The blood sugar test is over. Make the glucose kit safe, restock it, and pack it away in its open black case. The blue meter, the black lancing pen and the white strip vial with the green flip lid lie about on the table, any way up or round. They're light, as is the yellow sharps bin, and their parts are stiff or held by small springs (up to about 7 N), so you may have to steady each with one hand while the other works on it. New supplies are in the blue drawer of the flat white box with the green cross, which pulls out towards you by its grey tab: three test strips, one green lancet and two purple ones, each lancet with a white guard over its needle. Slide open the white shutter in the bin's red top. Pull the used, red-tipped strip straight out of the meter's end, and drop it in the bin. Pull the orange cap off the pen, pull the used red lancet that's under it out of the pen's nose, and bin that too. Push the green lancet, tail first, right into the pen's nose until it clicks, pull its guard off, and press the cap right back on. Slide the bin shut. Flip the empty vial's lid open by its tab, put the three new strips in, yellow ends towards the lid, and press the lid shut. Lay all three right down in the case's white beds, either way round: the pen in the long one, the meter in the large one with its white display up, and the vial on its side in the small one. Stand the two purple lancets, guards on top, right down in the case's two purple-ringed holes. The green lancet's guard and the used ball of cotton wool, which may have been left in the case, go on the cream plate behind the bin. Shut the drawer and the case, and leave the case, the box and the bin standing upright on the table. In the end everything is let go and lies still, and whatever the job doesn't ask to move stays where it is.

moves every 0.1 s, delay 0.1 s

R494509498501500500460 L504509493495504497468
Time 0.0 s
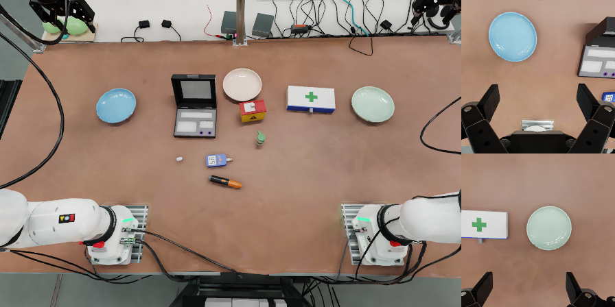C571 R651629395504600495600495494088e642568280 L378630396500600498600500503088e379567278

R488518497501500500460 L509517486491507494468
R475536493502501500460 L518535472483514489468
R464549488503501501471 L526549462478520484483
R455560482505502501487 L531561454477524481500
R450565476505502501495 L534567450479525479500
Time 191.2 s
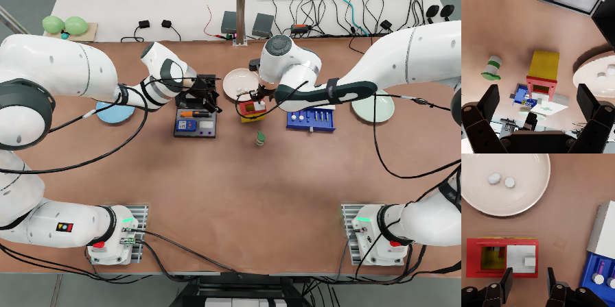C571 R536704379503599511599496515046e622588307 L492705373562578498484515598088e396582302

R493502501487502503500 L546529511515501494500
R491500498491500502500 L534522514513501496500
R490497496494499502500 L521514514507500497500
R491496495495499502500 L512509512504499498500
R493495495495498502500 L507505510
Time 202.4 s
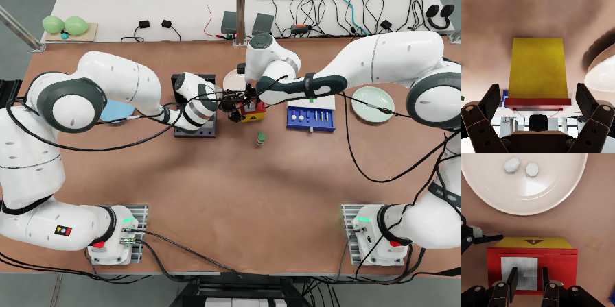C571 R522714379500600501599500515033e614602316 L513723378566575510484501599087e405603316

R501499498
hold
hold
hold
R500491500 L493491498
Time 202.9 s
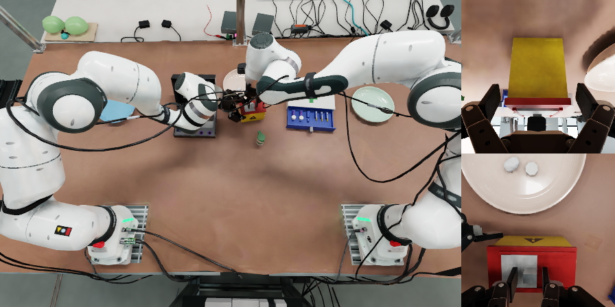C571 R522714378500600500599500514033e615601315 L514723377566575510485501599087e405601315

R500480500 L485483497
R504475486499498500528 L474465490493498503482
R507472471500496500528 L464449481486495505482
R512485449500494501527 L459436462475490507482
R518499432500493500514 L457429446469486509500
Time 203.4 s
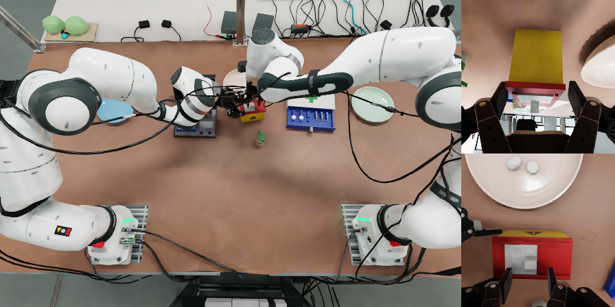C571 R523708370501600499598500518060e617595312 L509711375566575502479515597069e403592308

R520509428500493501500 L455435431474490499500
R516509448501496501500 L460457441484493497500
R514510451501497501500 L457467437489495487500
R509508458501498501500 L460480444497500481500
R503503470 L465488454502502481500
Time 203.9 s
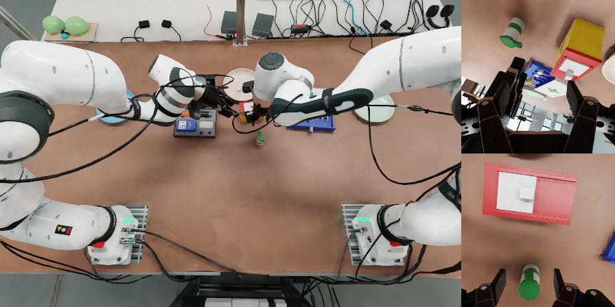C571 R530713350502600498596498526061e622586305 L501693357577563495477535591068e396576294

R502501472502499502500 L464492458507504478500
R498496484502500503500 L472494468507504484500
R497496486502501503500 L472494466512505478500
R496495488502501503500 L472494463516505473500
R495495491502501503500 L472494461519505469500
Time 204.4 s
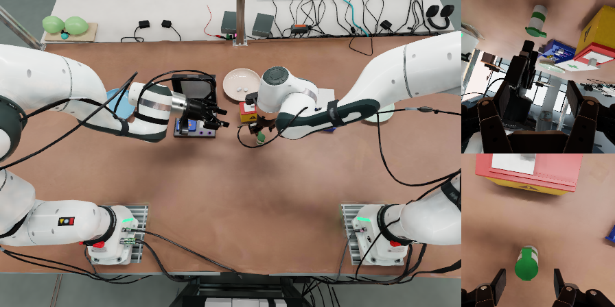C571 R533715344502600498596499528061e623584303 L495691348592540498490527596068e389574291

R493494494502501503500 L470497462520505469500
R492493498502502502500 L474500470518503473500
R491492500502502502500 L480502476515502476500
R490492500502502502500 L487503482510501481500
R491492501502501502500 L491502485507501485500
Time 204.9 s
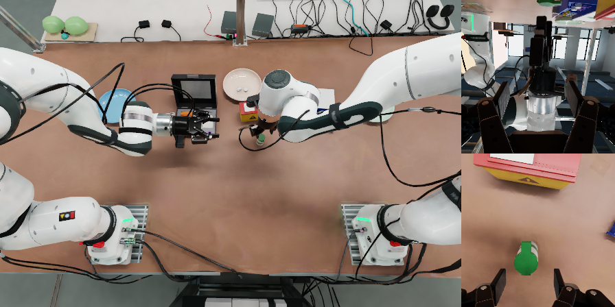C571 R532714342501600498596499528061e623583302 L488689339600508500500503600068e383577298

R494495501 L494501487503502491500
R497498502 L495499488500502495500
R500500503 L495498489499503497500
R500501502 L495497490498503498500
R500502502 L495497490498503498500
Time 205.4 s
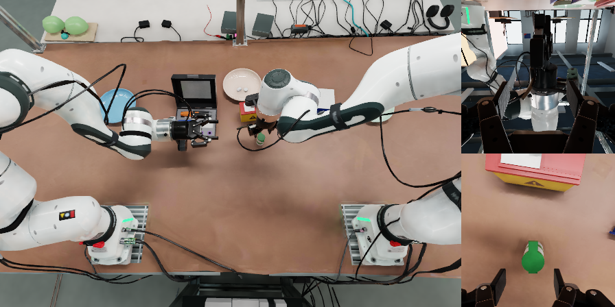C571 R531713342500600499596500527061e623582301 L487690338600502501499499600068e380581303

R500502501 L495498490498503498500
L495499490498503499500
L495500491498502499500
L497500493
L499500495
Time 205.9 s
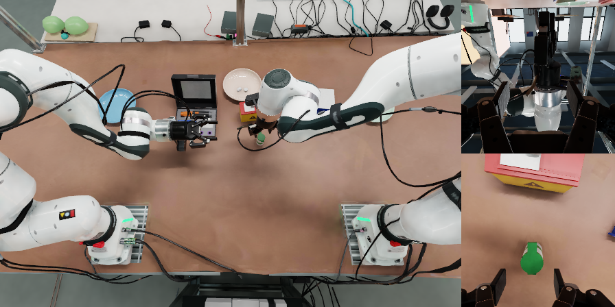C571 R531713342500600500596500527061e623582301 L486690336600500499501499600068e379581303

L501500497
hold
hold
hold
hold
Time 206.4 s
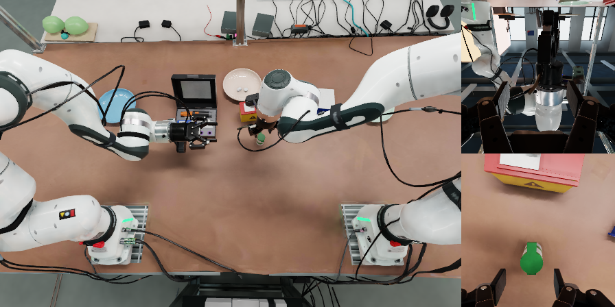C571 R531713342500600500596500527061e623583302 L486690335600500499501500600068e379581304

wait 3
R499509500500501500500
R500518501500502500500
R500527500
R500533500
R499530500
R499525501
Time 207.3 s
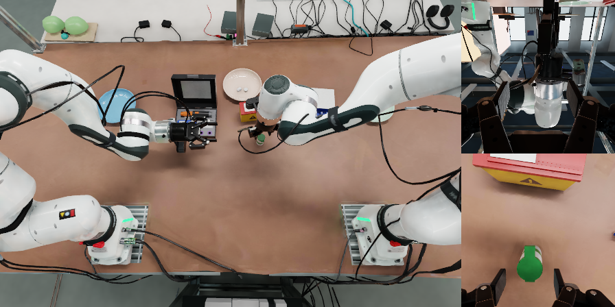C571 R532722342500600500597500526061e622586305 L486690335600500499501500600068e379581304

R498515502
R498506504
R498501505
R498499506
R498499506
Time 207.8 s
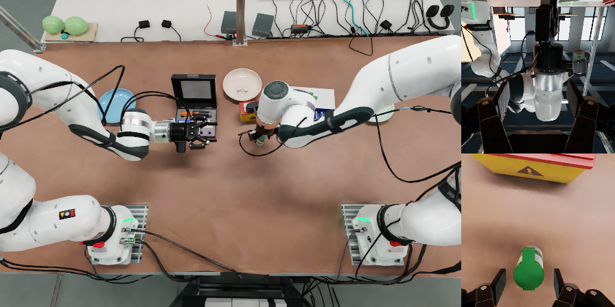C571 R532725341500600499597501526061e621588307 L486690335600500499501500600068e379581304

R498499506
R498499505
R499499503
hold
hold
R502500500
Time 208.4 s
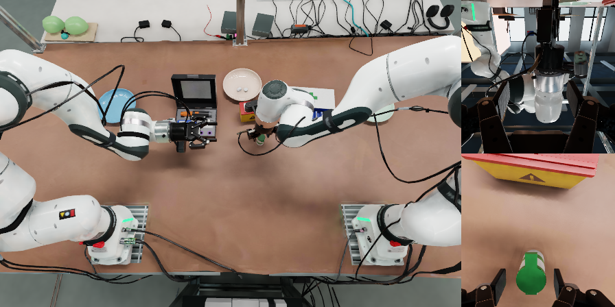C571 R531724342500600500597500526061e621588307 L486690336600500499501500600068e379581304

R502500500
R502500500
hold
hold
hold
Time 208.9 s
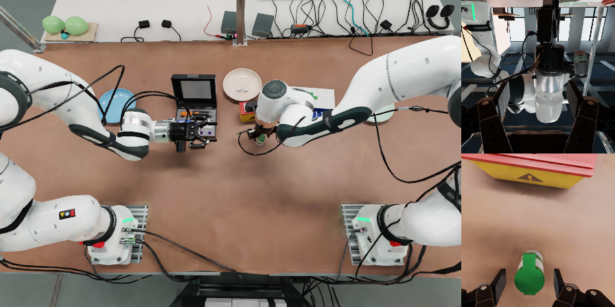C571 R531724342500600500597500526061e621588307 L486690336600500499501500600068e379581304

hold
R500500499499501501460
R500500499499501501460
R500500499499501501460
R500500499499501501460
R500500499499500501465
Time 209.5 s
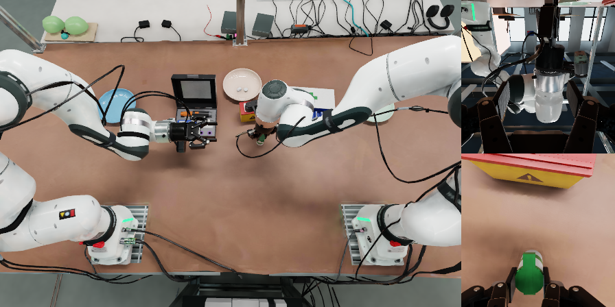C571 R531724343500600500597500525035e621588307 L486690336600500499501500600068e379581304

R500500499499500501465
R500500499499500501465
hold
R499500498
R499500498
R498500497
R498500497
R498500496
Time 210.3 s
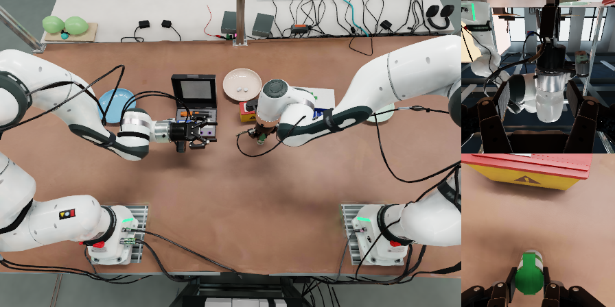C571 R532724343500600500597500525035e621588307 L486690336600500499501500600068e379581304

R499500497
R500500498
R501488499
R501476499
R501452498501502499490 L510500500
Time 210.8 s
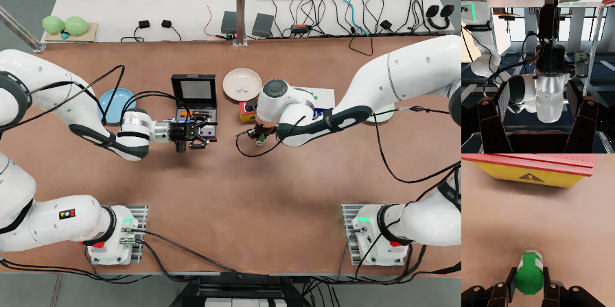C571 R530723342498600498597502525035e622586305 L486690336600500499501500600068e379581304

R503432497502505498490 L519500500
R504417493503511496490 L537499501
R504410489504515495490 L552500502
R505419488505516495490 L562501503
R506430489505517495490 L565503503
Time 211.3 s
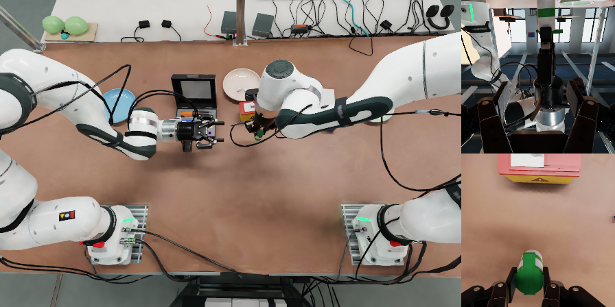C571 R526696337496600496599505511035e626577295 L500688335600501498502499600068e384583305

R507449493505515495490 L558504505
R508463497504512495490 L549506506
R508478501503509496490 L535507507
R507486503503506497490 L525507508
R506490505502505498490 L514507508
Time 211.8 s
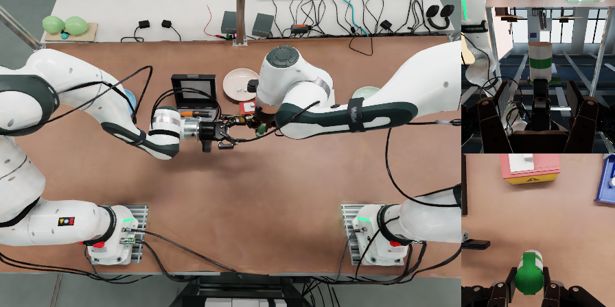C571 R527686334498600498600502502035e626571284 L516688334600501497503501600068e391586308

R506491504502504498490 L507506507
R505491504502504498490 L503505506
R505491503503503498490 L502505505
R504491502503502498490 L502504505
R503492502502502498490 L502504505
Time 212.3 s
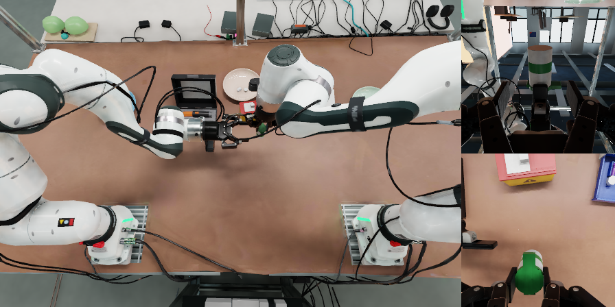C571 R528685335499600499600501499035e626571283 L517688335600501497502501600068e391588309

R502494501 L502504504
R501497501 L501504502
L501503501
R498502500
R498502500
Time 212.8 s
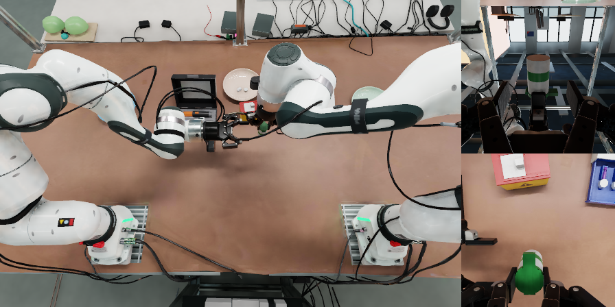C571 R528683335500600500600500498035e626570281 L518690336600500499501500600068e391589310

R498502500
R498502500 L499498500
R498502500 L499498500
R498502500 L499498499
R498502500
R498502500
R498502500
R498502500
R498502500
hold
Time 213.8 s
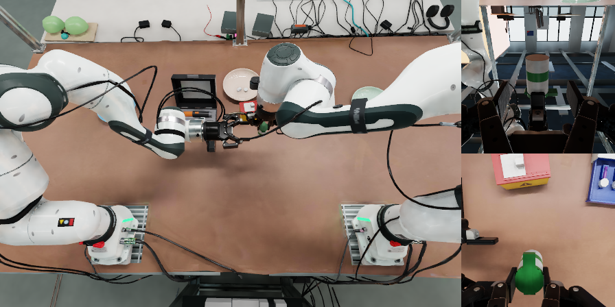C571 R528684335500600500600500498035e626570282 L518690336600500499501500600068e391590311

hold
hold
hold
hold
hold
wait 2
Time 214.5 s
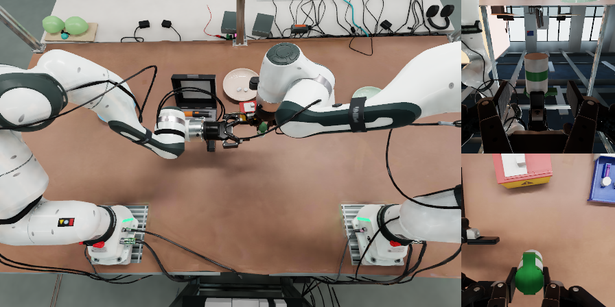C571 R528684335500600499600500498035e626570283 L518689336600500499501500600068e391589311

hold
L498501499
hold
hold
hold
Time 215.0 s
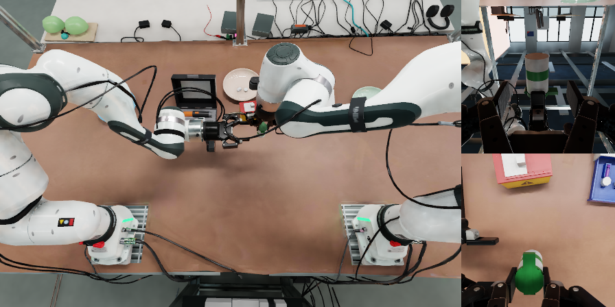C571 R528684335500600499600500498035e626570283 L518690336600500499501500600068e392589310

L509502499
L518503498
L527504497
L535504498
L535505500
L533506502
L524508504
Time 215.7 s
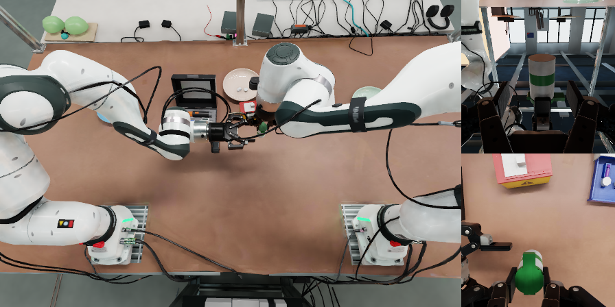C571 R528684335500600499600500498035e626570283 L524688334600501499501500600068e394589310

L517510505
L513510506
L511510506
L511510506
L510509505
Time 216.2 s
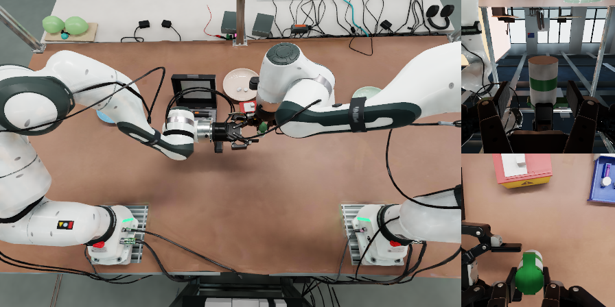C571 R528684335500600499600500498035e626570283 L526688334600501499501500600068e396591310

L510509504
L507509502
L504507500
L501504500
hold
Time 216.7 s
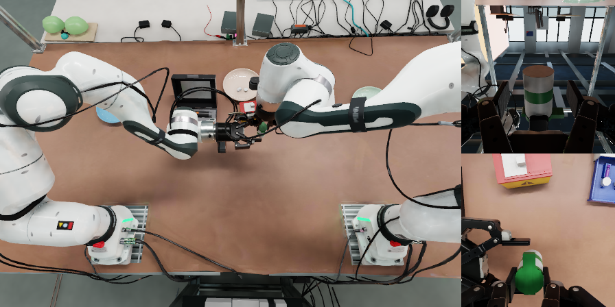C571 R528684335500600499600500498035e626570283 L529691336600500500500501600068e397594313

L498498499
L498497498
L498497497
L498497497
L498497497
L498497497
L498497498
L498497498
L497498497
L497499497
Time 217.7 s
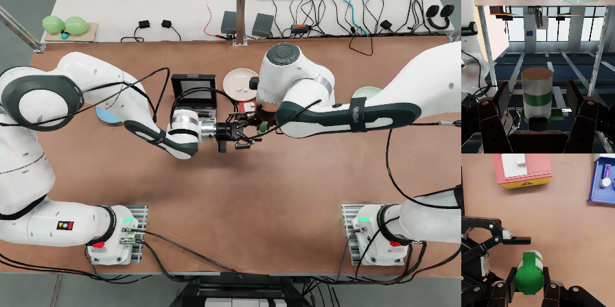C571 R528684335500600499600500498035e626570283 L529691336600500499501500600068e397594313

L497500497
L498500498
hold
hold
hold
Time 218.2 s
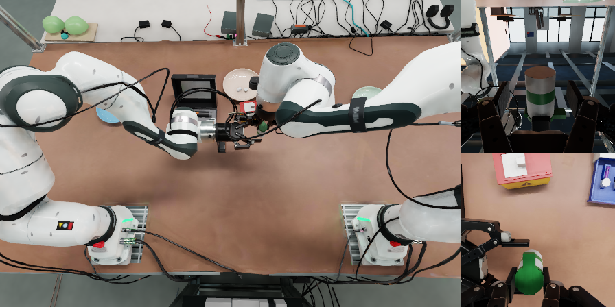C571 R528684335500600500600500498035e625570282 L529691335600500499501499600068e397593313

L500500501499500500460
L500499501499500500460
L500499500499500500460
L500499500499500500460
L500499500499500500462
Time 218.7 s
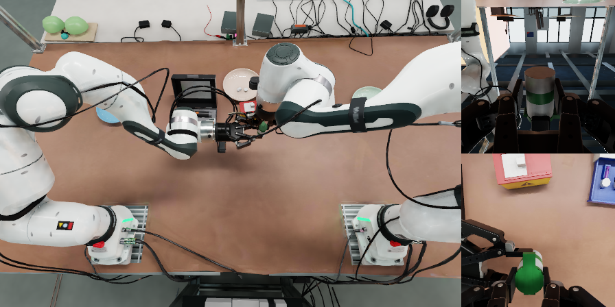C571 R528684335500600500600500498035e625570282 L529691335600501499501500600034e397593313

L501499499500500499467
L501499499500500499467
L501499499500500499467
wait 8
R501500500500500500519
R501500500500500500519
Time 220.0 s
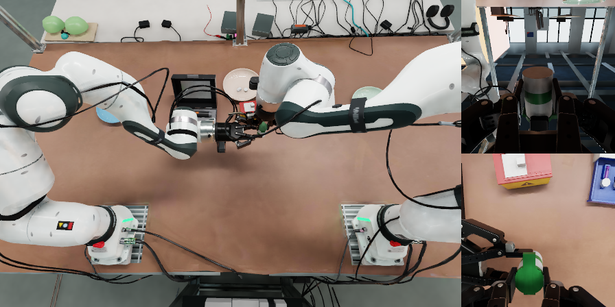C571 R528684335500600500600500498035e625570282 L529691335600501499501500600034e397593313

R501501500500500500519
R500500500500500500513
L499504503
R497498500 L499504504
R497498500 L499504504
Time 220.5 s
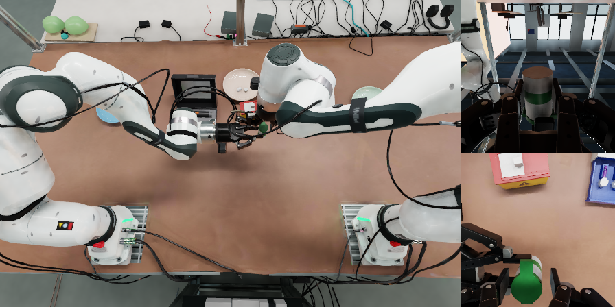C571 R529684336500600500600500498054e626570282 L529690334600499498502501600034e397593313

R497498500 L499504504
R497499500 L499504504
R497499500 L499504504
R497499499 L500502504
R498499499 L500501504
R498499499 L501500503
L501500503
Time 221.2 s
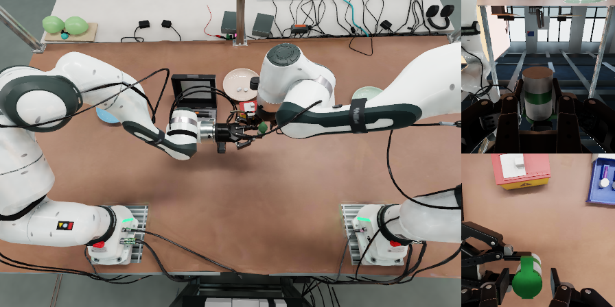C571 R528684335500600500600500498054e626570282 L529691335600500499501501600034e397593313

hold
R499491501
R499483501
R500472505497500500485
R502465508493500500485
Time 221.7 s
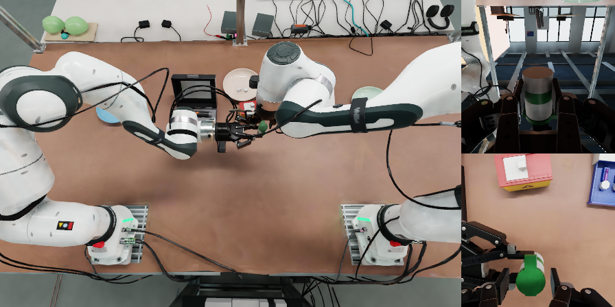C571 R527681337500600502600500498053e626570282 L529690335600500499501500600034e397593313

R503470513487499500486 L500501500505500500490
R502479517483499501500 L500501500510500500490
R499491515482499502500 L501500500519500500490
R495501511481499504500 L501500499527500500490
R492507504484499504500 L501500499531500500490
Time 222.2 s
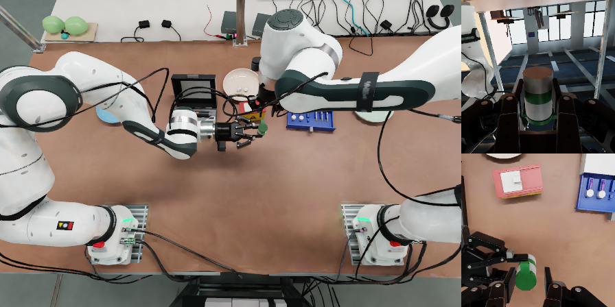C571 R530671344502600492600497497039e626572285 L528691336600500499501479598034e397593313

R491508499487499504500 L502499498533500499490
R492507495490498503500 L503497498529500499490
R493504493492498502500 L503495498526500499490
R495503493493498502500 L503494499519500499490
R495502494494498502500 L502493499515500499490
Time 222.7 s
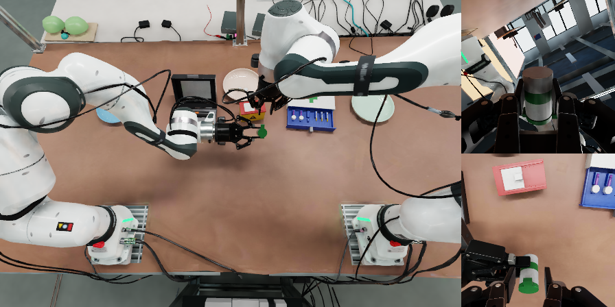C571 R529672345501599487600498497039e627575291 L528693335600501498502449586034e398594313

R496503495494499502500 L502492499509499499490
R497503498495499502500 L501491499505499499490
R498503499497500501500 L501491499
R499502500 L501491499
L501491499
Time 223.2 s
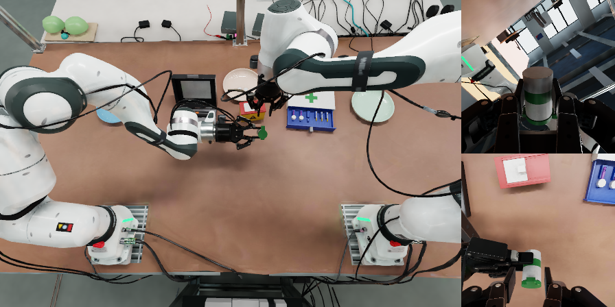C571 R528674344499598482600500499039e627576293 L529693336600501499501443582034e399593312

L501491499
R501498499 L500492498
R501498499 L499494498
R502498500 L498496497
R502498500 L497499497
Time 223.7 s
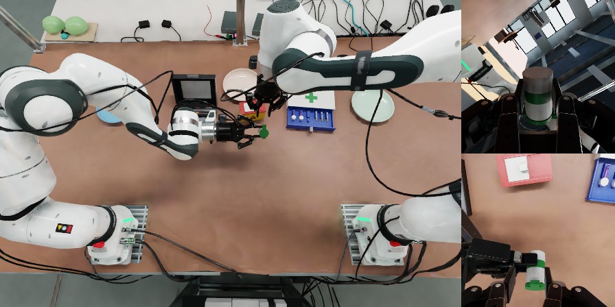C571 R527674343499598482600501499039e627576294 L530690336600500499500442581034e400592311

R503498500 L496501497
R503499500 L497502499
R502499500 L498501500
R502499500
R502499500
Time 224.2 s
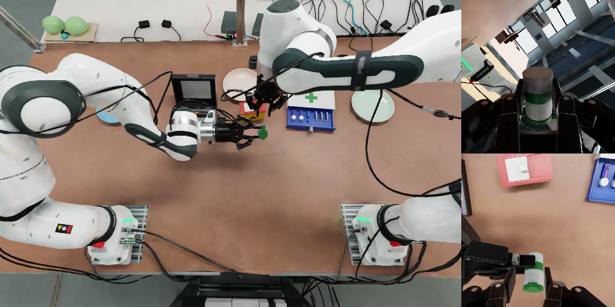C571 R527673344499598482600501499039e627576294 L529691335600500499501442581034e400591310

R502499500
R502500500
R502501500
R502502500
R502502500
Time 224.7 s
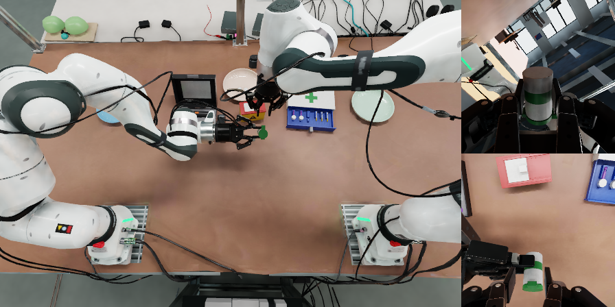C571 R528673344500598482600500499039e627576293 L529691335600500499501443582034e400591310

R501502499
R501502499
hold
hold
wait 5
R499500500500500501461
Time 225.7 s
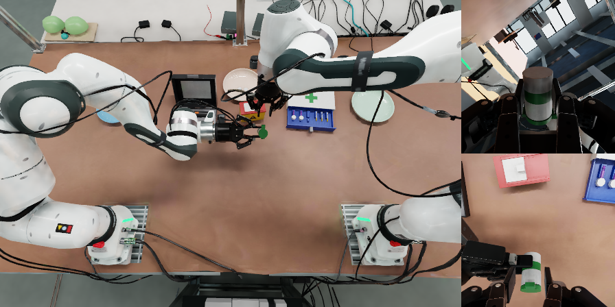C571 R528673343500598482600500498038e627576293 L529690335600500500500443582034e400591310

R499500500500500501461
R499500500500500500462
R499500500500499500478
R499500500500499500493
hold
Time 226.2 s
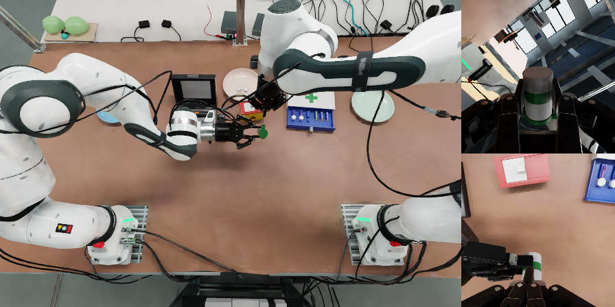C571 R528673343500598482600500498000e627576293 L529690335600500500500443582033e400591310

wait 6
R500505500
R499509498
R499513497
R499517496
R498517494
R498516492
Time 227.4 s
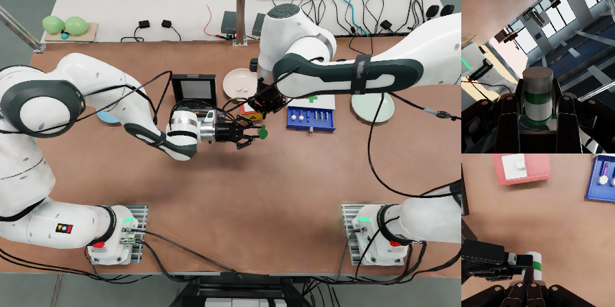C571 R528676342500598482600500499000e627575293 L529690335600500499501443582033e400591310

R498513491
R498510489
R498504488
R499498487
R500493486
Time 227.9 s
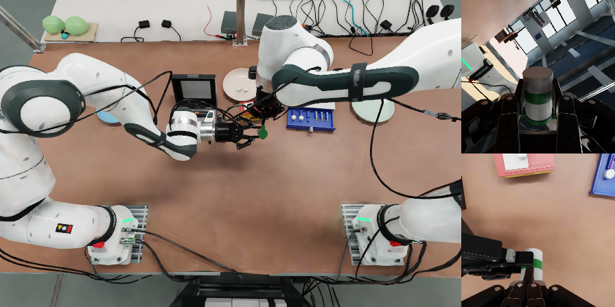C571 R527679338500598482600500501000e627575291 L529691335600500499501443582034e400591310

R501489482 L501500502
R502488478 L501499503
R503489474500503499500 L500499503
R504493473500503499500 L500499503
R505496474500503499500
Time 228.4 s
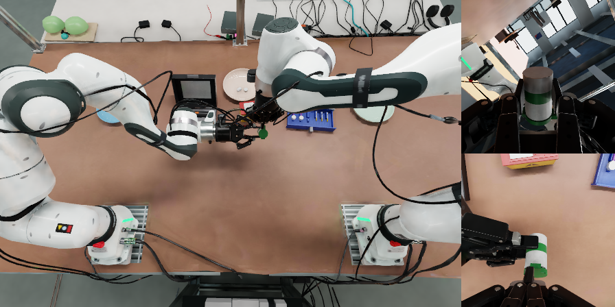C571 R526676330500598481600501501000e627572287 L529690336600500499501443582034e400592310

R505501476501503499500 L500501498
R505505478501503499500 L500501498
R504511480501503499500 L500501498
R504514482501503500500 L500501498
R503517485501503500500
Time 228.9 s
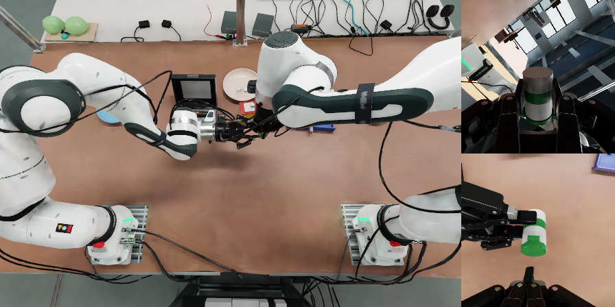C571 R527678322501598481600499502000e626570282 L529691336600500499501443582034e400592310

R502519488501503500500
R501518492501503500500
R500517496501503500500
R499511499501503500500
R498506501
